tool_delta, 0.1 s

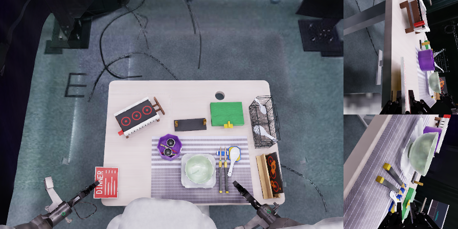R 280 1213 138, -53 44 73, -40 -88 24, 15. L -311 1242 144, 68 32 66, 41 -91 2, 12. Camera 1281, 1 94 35, 100 -1 0

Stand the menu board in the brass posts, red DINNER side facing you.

R500500500500500500501 L501502500500500500488
